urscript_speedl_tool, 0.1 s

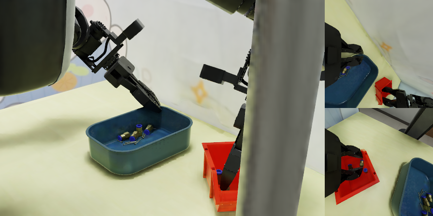R 127 470 676, -35 90 -26, 27 37 89, 36. L -12 439 974, 71 70 -12, -8 -8 -99, 6. Camera 498, 0 41 91, 100 0 0

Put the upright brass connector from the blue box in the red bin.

speedl(in_tool([-0.002, 0.009, -0.164, -0.03, 0.00, 0.00]), a=5) # right
rq_move(156) # right
speedl(in_tool([0.000, 0.000, 0.000, 0.00, 0.00, 0.00]), a=5) # left
rq_move(252) # left
